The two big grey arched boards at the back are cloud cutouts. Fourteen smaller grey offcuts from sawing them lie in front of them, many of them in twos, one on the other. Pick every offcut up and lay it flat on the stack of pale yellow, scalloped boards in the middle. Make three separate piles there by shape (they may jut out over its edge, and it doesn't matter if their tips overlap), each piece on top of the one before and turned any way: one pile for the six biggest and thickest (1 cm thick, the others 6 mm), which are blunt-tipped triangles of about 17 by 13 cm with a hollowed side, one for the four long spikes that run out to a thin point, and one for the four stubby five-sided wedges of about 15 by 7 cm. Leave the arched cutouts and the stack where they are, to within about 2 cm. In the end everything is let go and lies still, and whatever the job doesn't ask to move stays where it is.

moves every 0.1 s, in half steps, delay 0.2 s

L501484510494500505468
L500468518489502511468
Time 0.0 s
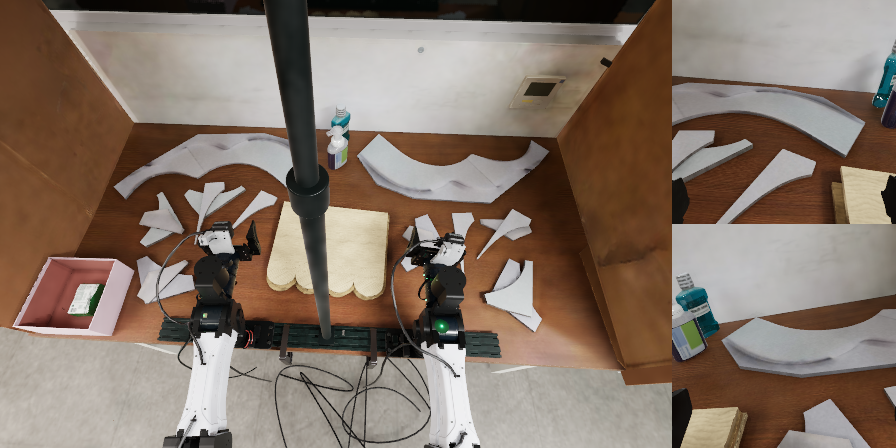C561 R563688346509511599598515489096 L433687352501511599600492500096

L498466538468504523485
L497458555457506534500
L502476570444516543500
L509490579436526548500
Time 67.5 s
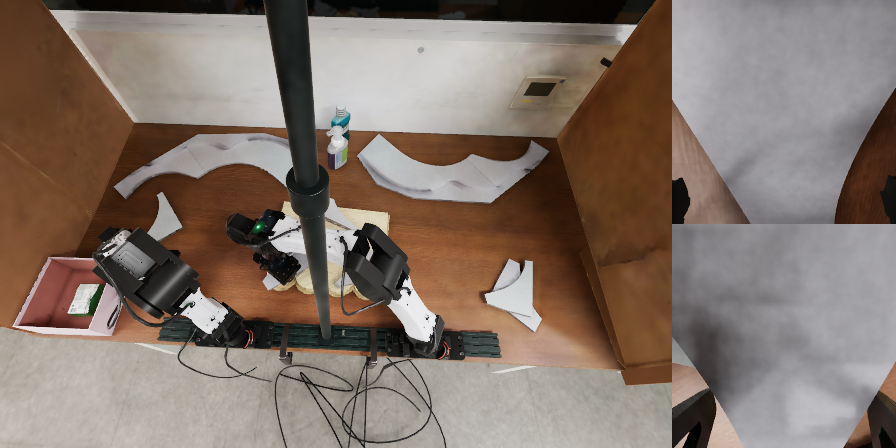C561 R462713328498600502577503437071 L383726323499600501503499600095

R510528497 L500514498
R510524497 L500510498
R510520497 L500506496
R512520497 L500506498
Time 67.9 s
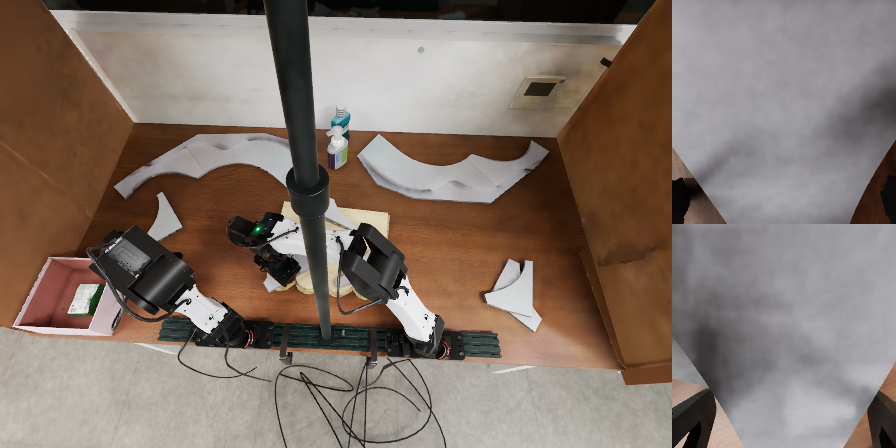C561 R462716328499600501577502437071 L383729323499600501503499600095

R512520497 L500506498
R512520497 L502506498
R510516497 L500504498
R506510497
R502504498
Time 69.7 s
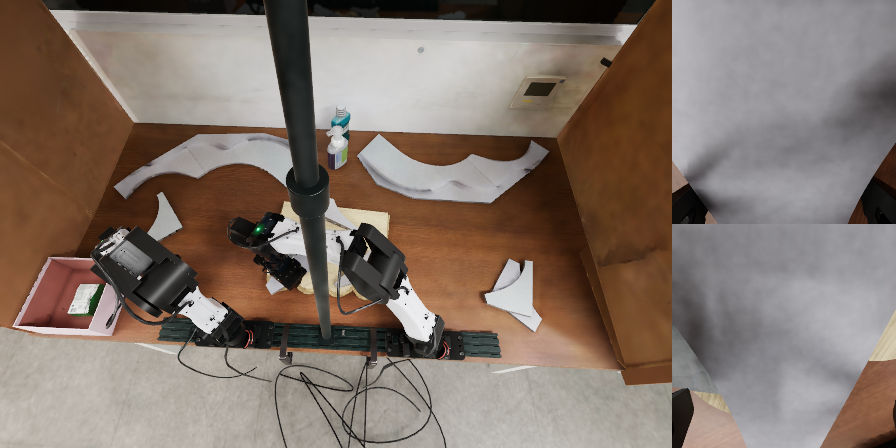C561 R465715327501600499578499437094 L386721321503600497504502600075

R652458532507498507488 L642418555513512507490
R666470533507494505488 L665458547510508503490
R676476534506492503494 L680482536508506499490
R676480538506490503500 L687494519504502496490
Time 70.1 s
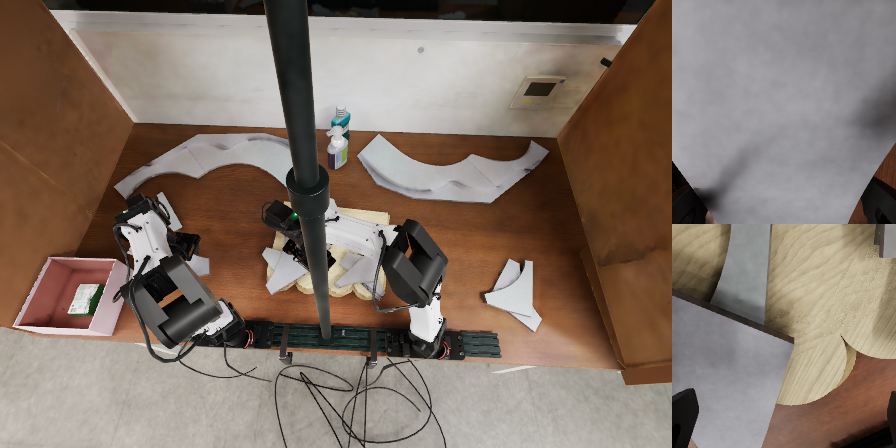C561 R491708332500600499576499435083 L409704331498600501522499598075

R676484536508488503500 L691486521508498495490
R676486534508484501500 L697478524510496495490
R679486526506482499500 L704480509509494493490
R680486518506480497500 L709480503511492491490
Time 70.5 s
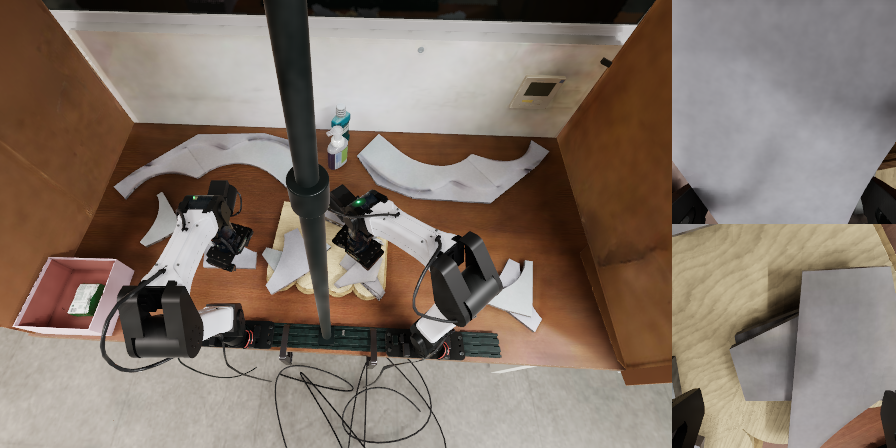C561 R518708337500600499574500433083 L437705334499600501536500593075

R683488503504478498500 L688488495511490489490
R682488495504476496500 L668496489507490487490
R684480491507476493500 L587514490500486496490
R686470491509474493500 L526528494494484501490
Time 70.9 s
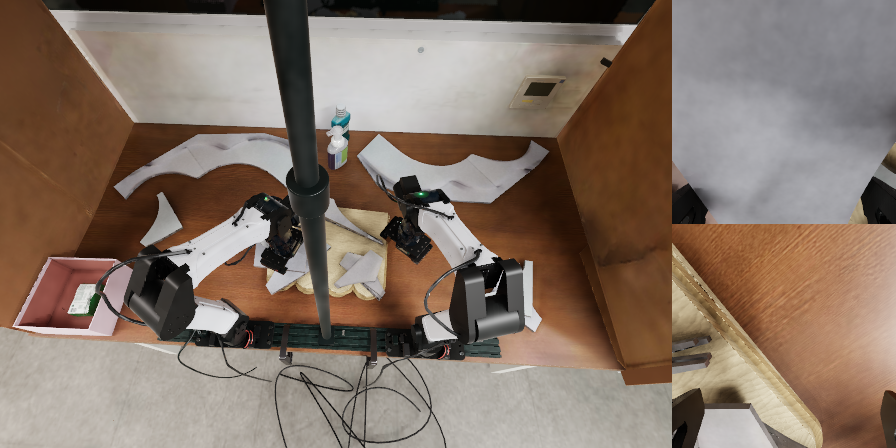C561 R554707340499600501573501432083 L473706332501600502544497590075

R687478479507474493500 L498516500494486501490
R686486473503472494500 L498506498496492500490
R688482467503472492500
R691478462503472492500 L504494498
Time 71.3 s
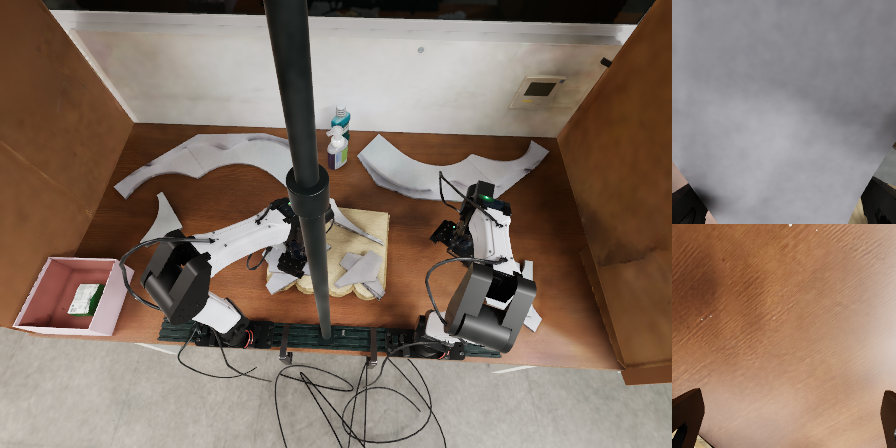C561 R585707335500600502573501432083 L476711332499600500540501592075

R699480460507472489500 L504494498
R705488457507474487500 L504494498
R683508457505476488500 L504494498
R661520461503478488500 L504494498
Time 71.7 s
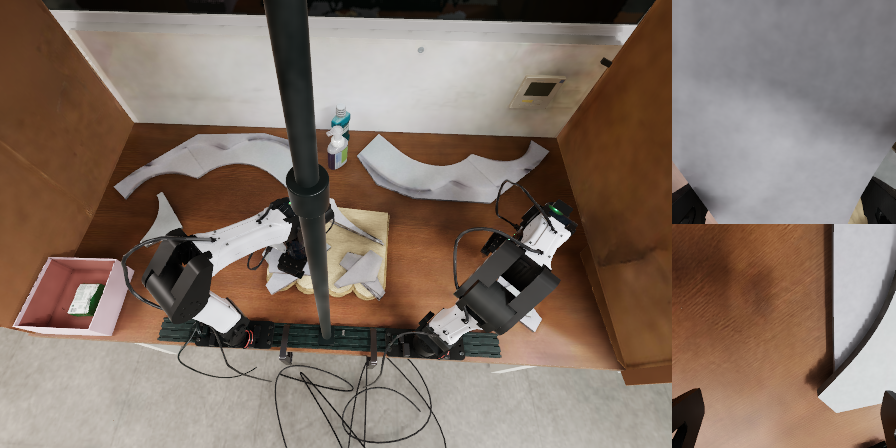C561 R618708327501600502576501435083 L476711332499600500539501592075

R581538483498480498500 L506494499
R518552502494484505500 L506494499
R495532511494488505500 L504494500
R493514509496494502500 L504494502
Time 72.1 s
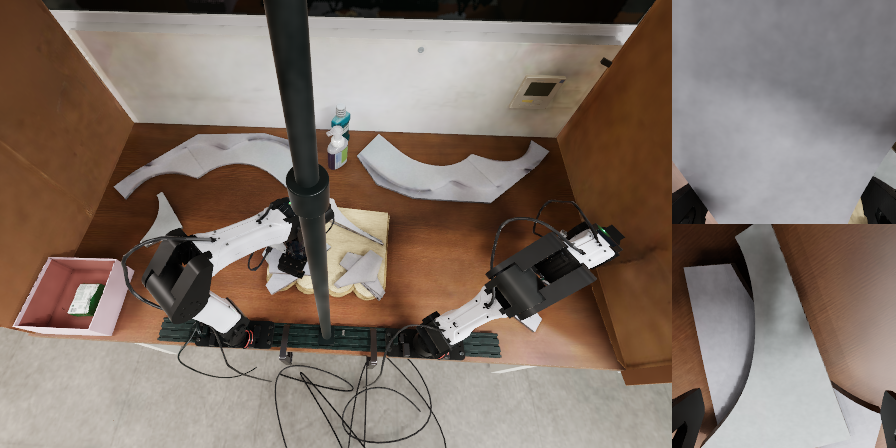C561 R635715321502600502580500440083 L476711332499600499538501592075

R496502504 L504494502
R498496502 L502494502
R500496502 L502494502
R498496502 L502496502
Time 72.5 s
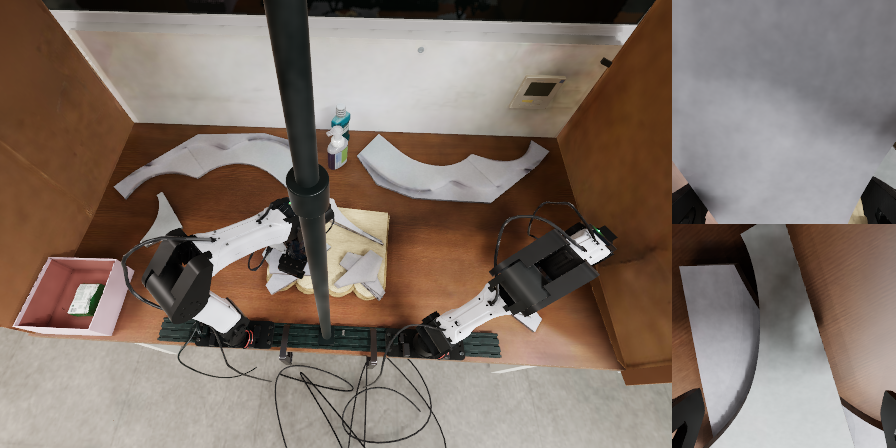C561 R634718322500600500582500442083 L476711331500600499538501592075

R500498502 L502498502
R500496502
hold
hold
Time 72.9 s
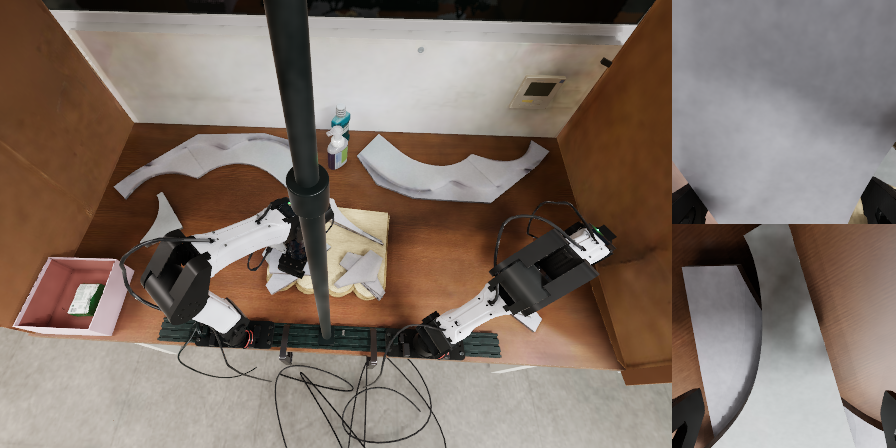C561 R634718322500600500582500443083 L476710331500600500538500592075

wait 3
R500516500 L500510502
R498532498 L500524502
R493546495 L498532500
R487552491 L491542495
R491544493 L487542489495500507490
R495534494 L487540489493500507490
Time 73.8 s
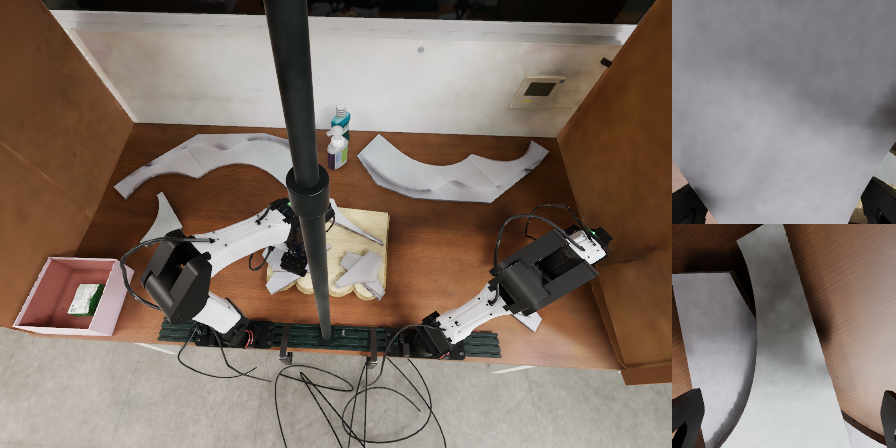C561 R634722322502600501582499443083 L478711333503600503538496592075

R498522496 L485534487493500509490
R496516496 L485530487493500509490
R496514496 L485528487493500509490
R496514496 L485528487493500509490
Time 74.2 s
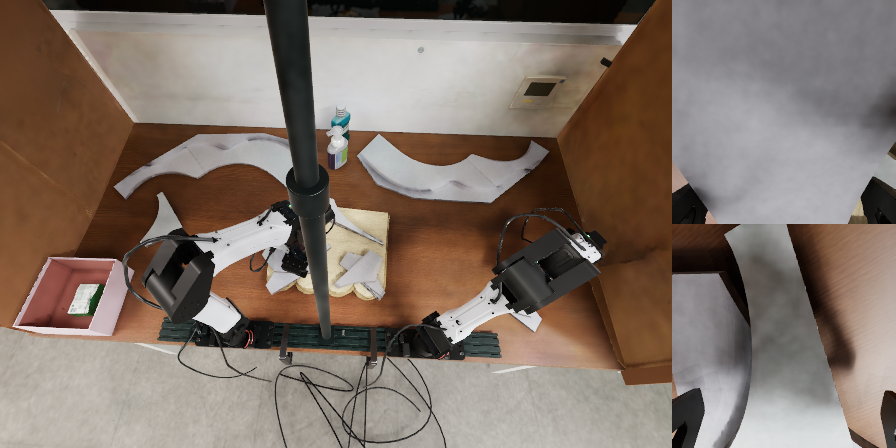C561 R634725322501600500582500443083 L479713334504600503538496592075

R495514494 L485528487493500509490
R495514494 L487520489495500507490
R495510494 L491510495
R498506496 L496504500
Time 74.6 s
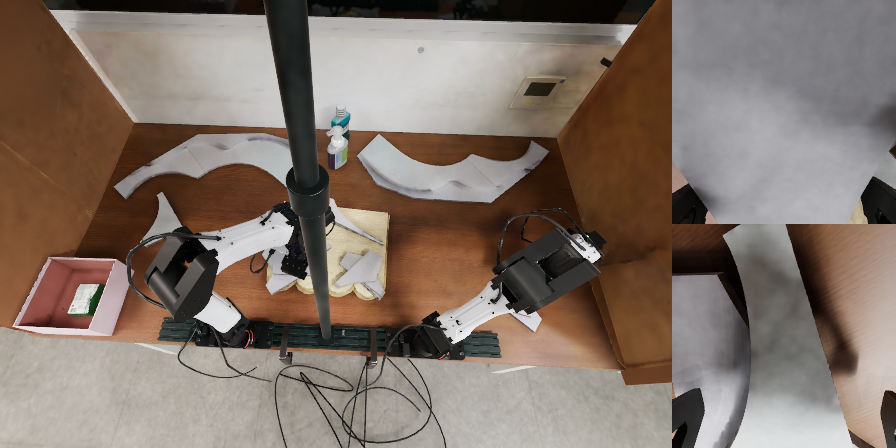C561 R634726322501600500582500443083 L477716332501600500538499592075

hold
hold
hold
hold
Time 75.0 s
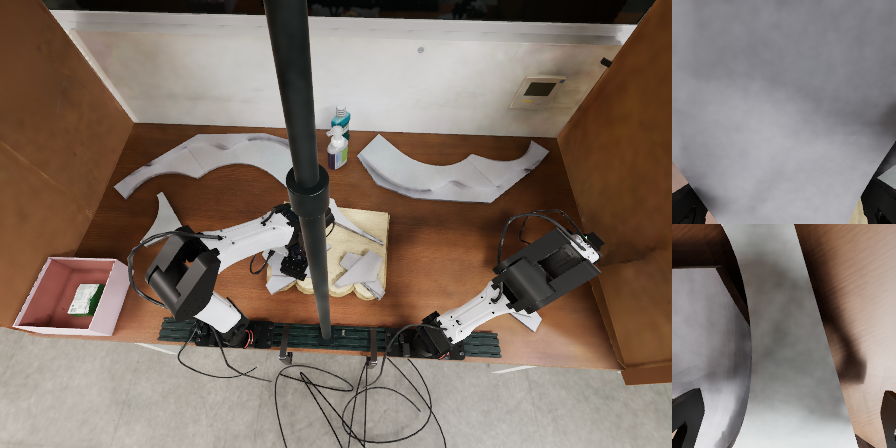C561 R633726322500600500582500443083 L477716332501600500538500592075

R500500500500500500460 L498500500500500502521
R500500500500500500460 L498500502500500500521
R500500500500500500460 L498500502500500500518
R498500500500500500460
R509462505504500496460 L505470508504500498500
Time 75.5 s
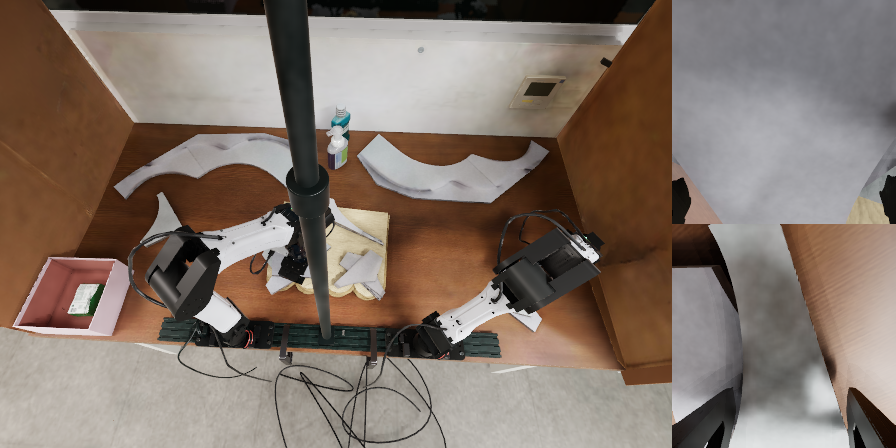C561 R633726322501600499582499443052 L477716332501600500538500593094

R517422510505500491460 L511440513507500493500
R498380518507500489490 L497418530509504491500
R487344533510500483490 L480404546513510491500
R436346546510498483490 L438422568511520493500
